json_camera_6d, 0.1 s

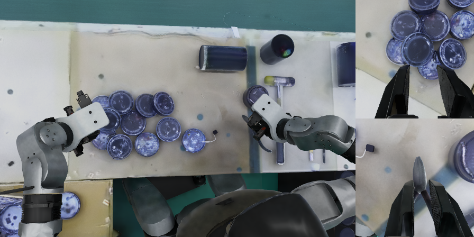R 191 11 850, -46 -13 88, 67 -70 25, 15. L -180 14 722, 29 -15 95, 48 88 -1, 28. Camera 863, 16 -9 -98
{"right": {"position": [0.191, 0.011, 0.850], "rotation": [-0.579, -0.707, -0.407, 0.674, -0.696, 0.250], "gripper": 0.015}, "left": {"position": [-0.180, 0.014, 0.722], "rotation": [0.827, -0.458, -0.326, 0.482, 0.876, -0.008], "gripper": 0.028}}

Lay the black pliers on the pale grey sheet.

{"right": {"position": [0.242, 0.009, 0.848], "rotation": [-0.335, -0.844, -0.418, 0.858, -0.457, 0.234], "gripper": 0.000}, "left": {"position": [-0.180, 0.014, 0.722], "rotation": [0.828, -0.456, -0.326, 0.480, 0.877, -0.009], "gripper": 0.028}}
